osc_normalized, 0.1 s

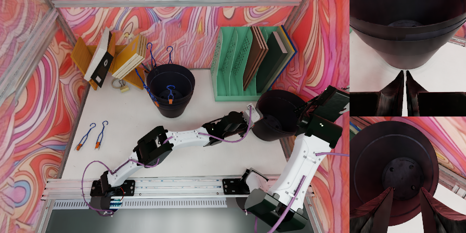R 214 -489 298, 55 -66 -52, -82 -53 -19, 36. L 247 -345 150, 35 -92 -17, -93 -36 0, 3. Camera -111 15 849, 50 0 -86, -1 -100 -1

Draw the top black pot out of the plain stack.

[-0.028, -0.035, -0.031, -0.004, 0.001, -0.046, 0.23, -0.001, 0.001, 0.002, 0.000, 0.000, 0.000, 0.95]
